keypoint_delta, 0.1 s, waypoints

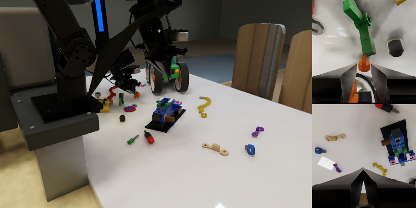R 31 158 609, 33 90 27, -65 2 76, 0. L -112 347 1005, 35 82 44, -78 0 63, 24. Camera 383, 0 37 93, 100 0 0

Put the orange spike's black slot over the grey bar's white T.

R500500500499501499499501499 L506514505497500503504500497
